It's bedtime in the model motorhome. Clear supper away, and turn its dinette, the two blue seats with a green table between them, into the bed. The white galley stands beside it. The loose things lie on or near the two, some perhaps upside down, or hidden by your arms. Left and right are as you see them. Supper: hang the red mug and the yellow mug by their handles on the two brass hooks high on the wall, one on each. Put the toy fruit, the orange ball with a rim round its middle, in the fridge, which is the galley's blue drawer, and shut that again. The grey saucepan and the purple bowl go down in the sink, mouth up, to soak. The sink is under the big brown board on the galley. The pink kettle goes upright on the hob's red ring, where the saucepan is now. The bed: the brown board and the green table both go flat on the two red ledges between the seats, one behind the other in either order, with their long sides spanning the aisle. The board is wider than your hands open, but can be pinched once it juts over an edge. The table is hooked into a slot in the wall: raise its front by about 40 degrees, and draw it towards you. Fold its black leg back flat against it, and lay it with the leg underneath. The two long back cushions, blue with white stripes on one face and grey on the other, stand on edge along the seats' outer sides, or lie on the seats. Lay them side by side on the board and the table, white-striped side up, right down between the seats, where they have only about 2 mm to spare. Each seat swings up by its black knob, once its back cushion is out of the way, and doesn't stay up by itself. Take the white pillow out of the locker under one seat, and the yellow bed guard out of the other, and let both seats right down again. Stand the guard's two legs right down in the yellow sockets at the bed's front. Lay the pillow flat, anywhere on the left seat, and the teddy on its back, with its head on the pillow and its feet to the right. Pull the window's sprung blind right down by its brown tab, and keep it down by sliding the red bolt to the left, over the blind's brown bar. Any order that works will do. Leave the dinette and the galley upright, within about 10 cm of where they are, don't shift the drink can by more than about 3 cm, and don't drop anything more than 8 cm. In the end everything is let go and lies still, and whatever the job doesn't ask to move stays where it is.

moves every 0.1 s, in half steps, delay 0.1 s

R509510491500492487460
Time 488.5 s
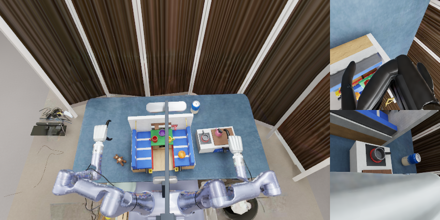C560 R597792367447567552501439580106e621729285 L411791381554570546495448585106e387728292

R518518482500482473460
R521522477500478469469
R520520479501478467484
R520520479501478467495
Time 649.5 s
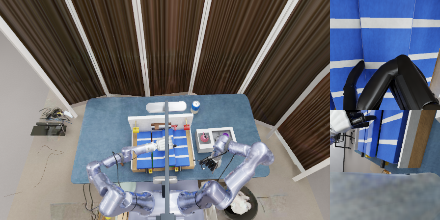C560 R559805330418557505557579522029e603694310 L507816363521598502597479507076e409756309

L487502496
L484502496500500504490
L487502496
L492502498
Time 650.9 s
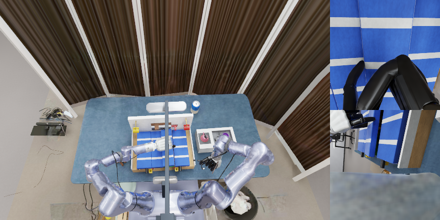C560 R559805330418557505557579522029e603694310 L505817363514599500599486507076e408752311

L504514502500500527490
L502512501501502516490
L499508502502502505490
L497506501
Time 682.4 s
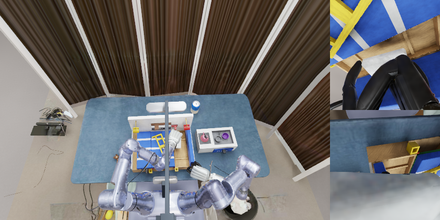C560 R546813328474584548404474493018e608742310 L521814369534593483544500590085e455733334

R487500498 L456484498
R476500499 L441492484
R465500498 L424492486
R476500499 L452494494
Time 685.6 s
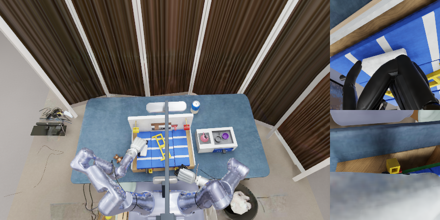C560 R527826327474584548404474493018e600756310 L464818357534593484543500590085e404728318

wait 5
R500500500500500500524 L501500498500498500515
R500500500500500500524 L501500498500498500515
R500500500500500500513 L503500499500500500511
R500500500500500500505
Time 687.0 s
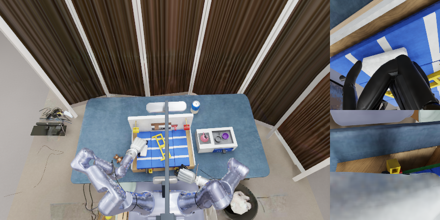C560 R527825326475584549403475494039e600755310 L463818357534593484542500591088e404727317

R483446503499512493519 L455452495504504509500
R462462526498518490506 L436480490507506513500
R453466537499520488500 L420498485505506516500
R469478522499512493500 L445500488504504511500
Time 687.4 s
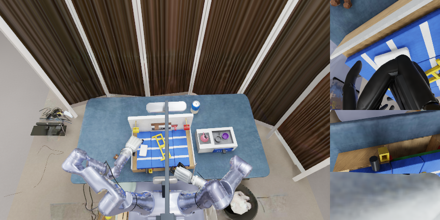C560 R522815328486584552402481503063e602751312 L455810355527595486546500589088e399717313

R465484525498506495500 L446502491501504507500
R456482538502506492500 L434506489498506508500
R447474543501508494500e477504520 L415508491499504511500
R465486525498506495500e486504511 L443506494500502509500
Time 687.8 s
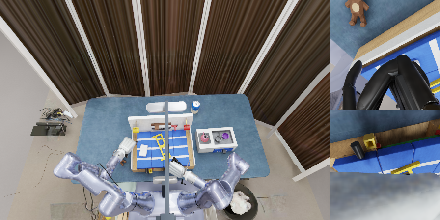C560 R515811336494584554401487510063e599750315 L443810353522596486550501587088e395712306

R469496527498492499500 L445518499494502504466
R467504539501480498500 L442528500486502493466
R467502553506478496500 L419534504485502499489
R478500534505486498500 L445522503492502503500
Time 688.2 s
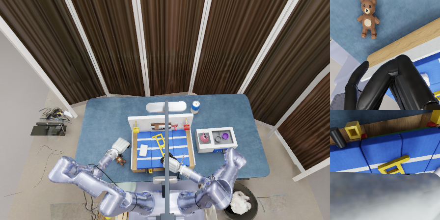C560 R508811342492585552401488503063e595746321 L433814353525595479551506586057e393708302

R483500529507484499500 L451528504487502498500
R478504534508478497500 L448540505480502490500
R478502543512474495500 L433548509480504495500
R480498535512476495500 L443552503487506503500
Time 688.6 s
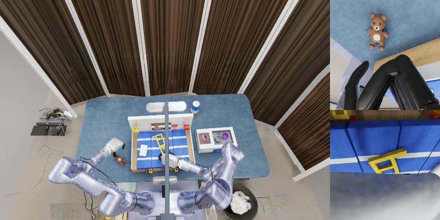C560 R503812349486583553401489490063e590740327 L423821354531589468551513585057e393710302

R487496529513480496500 L453550501495508511500
R491498522511484496500 L469542495495504506500
R493498519511488496500 L475534496496504504500
R493498514508490497500 L479528496
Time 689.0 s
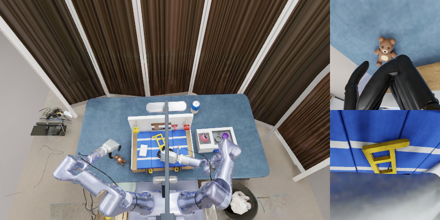C560 R501812355481580557403493477063e586736330 L414830354527589462553519582057e394716305

R496498509505494498500 L487516500
R494496513507492499500 L494506499
R493498514508490497500 L496502498
R493496514508488497500
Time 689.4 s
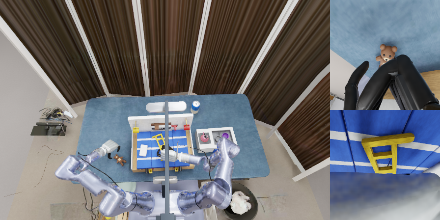C560 R500812358479578559404496472063e584735332 L412833354526589461554520582057e394719306

R492498512506488496500 L497502496
R493496514508490497500
R495496515508490497500
R496498509507492499500
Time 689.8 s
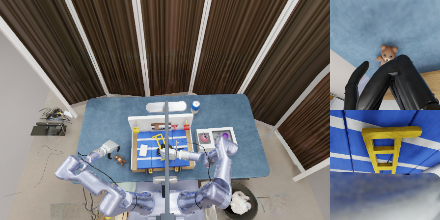C560 R499812360476576561406499465064e582733333 L412833353526589461554520582057e394719306

R496498503
R496500498
hold
R497498496
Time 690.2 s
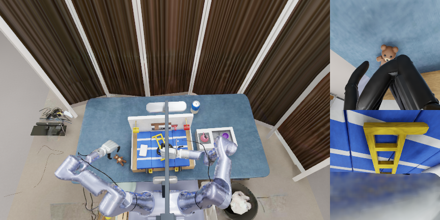C560 R499812362475574562407500463064e581733333 L412833353526589461554520582057e394719306

R497498496
hold
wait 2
R496522507
R495544515
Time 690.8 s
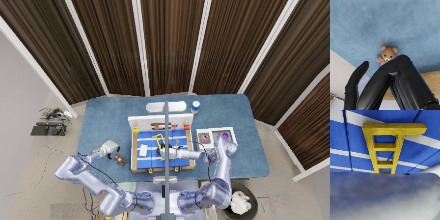C560 R498812362475574562407500462064e580734333 L412833353526589461554520582057e394719306

R497534510
R499526506
R497530510
R500524504
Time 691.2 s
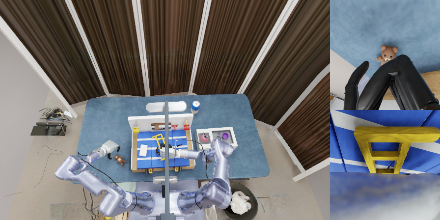C560 R497819364475574562408500462064e578740333 L412833353526589461554520582057e394719306

R500508500498502499460
R501504498498502499460
R503504499498500499460
R504504502498500499460
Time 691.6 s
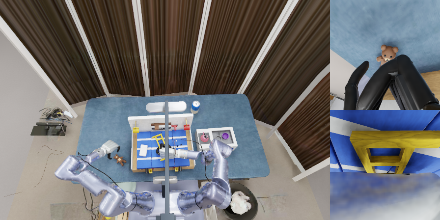C560 R497820364475574562407500462051e577742333 L412833353526589461554520582057e394719306

R502504501501500498460
R502474501
R502444501
R499452506
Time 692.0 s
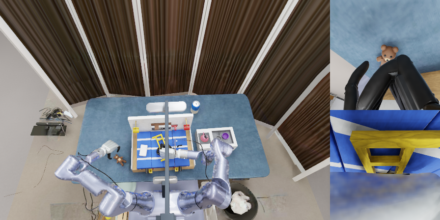C560 R497818364476575562407501462051e577739333 L412833353526589461554520582057e394719306

R497480505
R499496502
R499494502
R498494504
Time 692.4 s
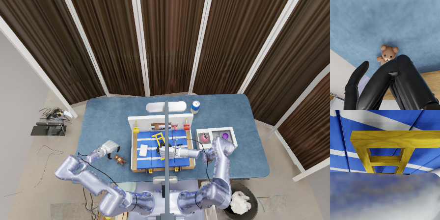C560 R497814364475575562407501462051e578735334 L412833353526589461554520582057e394719306

R498494504
R499494502
R499496502
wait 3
R504484479513492496490
R510468458527484491490
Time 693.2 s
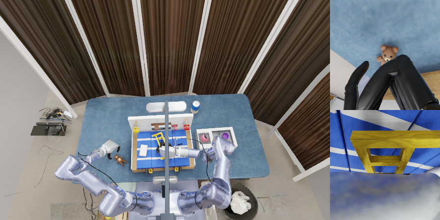C560 R497813364475573564408502461051e579734334 L412833353526589461554520582057e394719306

R514466446528482489490
R516468450528484489490
R516468450530484490490
R518468451530482488490
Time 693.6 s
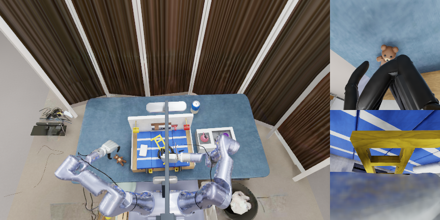C560 R499804354470558576414518452051e583727333 L412833353526589461554520582057e394719306

R515474452529482488490
R513478455530484488490
R510484458530486488490
R511490461528486489490
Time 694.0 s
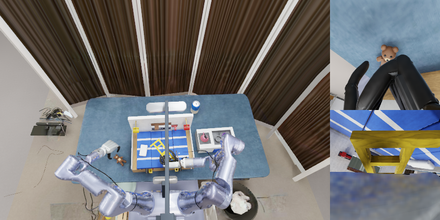C560 R501798344463541584423537448051e587722332 L412833353526589461554520582057e394719306

R509494464530486490490
R508496466532486489490
R505500467530486490490
R504502470530486490490
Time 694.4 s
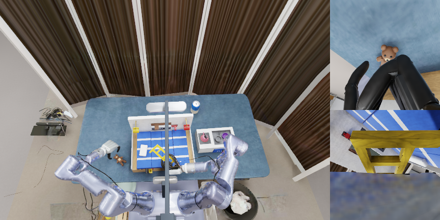C560 R502796337455522587432555451051e590721330 L412833353526589461554520582057e394719306

R503504472532486489490
R502508474530488488490
R501514476529488488490
R499516475528488485490e524516483
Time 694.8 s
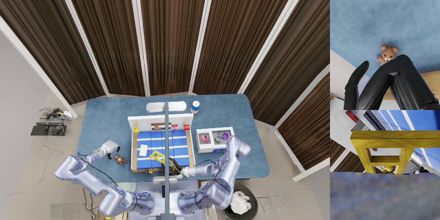C560 R502796331447503585442572461051e593723328 L412833353526589461554520582057e394719306

R500520478527488482490e524514483
R500524482525490481490
R499530488523492476490
R497536487520492474490
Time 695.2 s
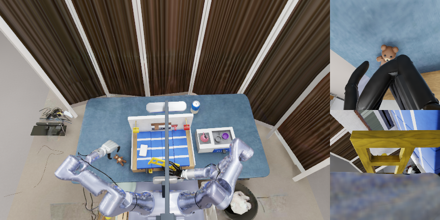C560 R501799327438491578457587475051e596725326 L412833353526589461554520582057e394719306

R500540491514496471490
R499544493515496470490
R499542497513498471490
R499536497511498474490
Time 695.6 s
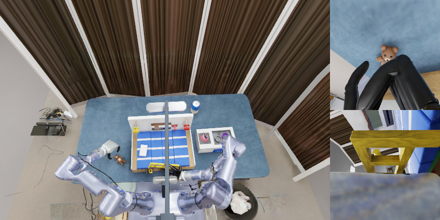C560 R500807326432493573477596487051e587726331 L412833353526589461554520582057e394719306

R500530496510498480490
R502518496505500489490
R502514496504500491490
R500514496505498489490
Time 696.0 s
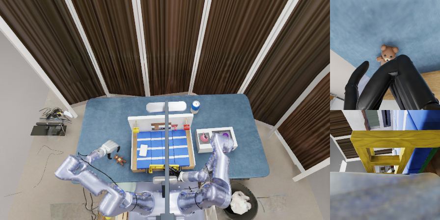C560 R500812326430496572489599494051e574727336 L412833353526589461554520582057e394719306

R498518495504498487490
R497516496506498487490
R500516496505496489490
R500514496504498491490
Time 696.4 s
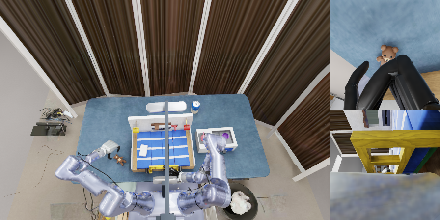C560 R500815326429499570497600499051e567728338 L412833353526589461554520582057e394719306

R502510496503500495490
R500504496
hold
hold
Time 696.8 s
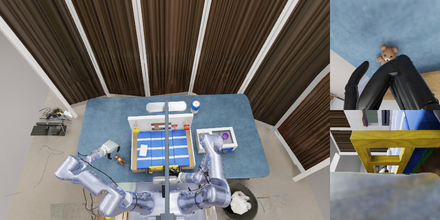C560 R500816326429499570500600501051e563729338 L412833353526589461554520582057e394719306

hold
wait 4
R500502500
R498506499
R500508500
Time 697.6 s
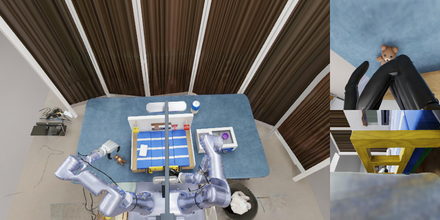C560 R499816325429500570500600500051e563729338 L412833353526589461554520582057e394719306

R500510500
R502510501
R503510499
R504512502
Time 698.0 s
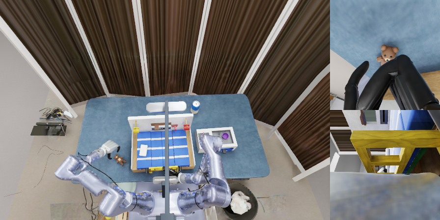C560 R499818325428500570500600501051e563731338 L412833353526589461554520582057e394719306

R504516502
R503516504
R503516504
R503516504
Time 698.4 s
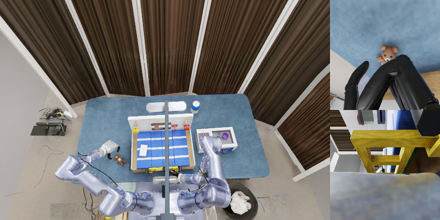C560 R499821325428500570500600500052e563733337 L412833353526589461554520582057e394719306

R503516504
R503512504
R503508504
R500500500
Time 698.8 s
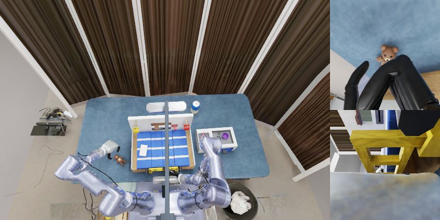C560 R499822325428499570500600500052e563735337 L412833353526589461554520582057e394719306

hold
hold
hold
hold
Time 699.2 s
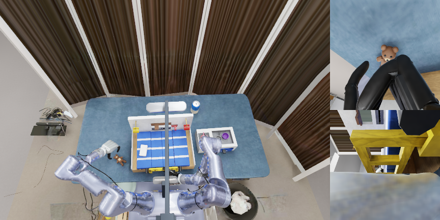C560 R499822325429500570500600500052e563735337 L412833353526589461554520582057e394720306

L504524497499500502500
L505546494
L506534492
L504528496
L504532497
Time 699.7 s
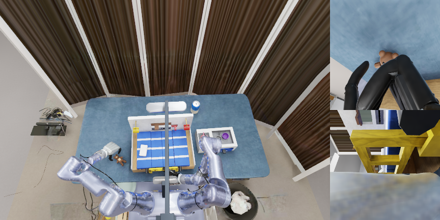C560 R499822325429500570500600500052e563735337 L413839352525589461554521582057e394725307

L504524496
L503506499500500500460
L499498502500500500460
L500498500500500500471
